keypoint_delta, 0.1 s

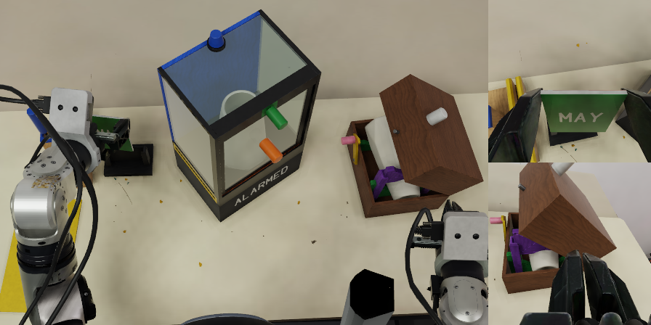R 294 719 286, 15 32 93, 98 -19 -10, 2. L -192 720 420, 20 52 83, 98 -10 -17, 59. Camera 875, 1 90 44, 100 -1 0

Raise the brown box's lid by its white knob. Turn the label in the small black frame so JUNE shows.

R471532498514482504503477505 L480499498491523476575522470
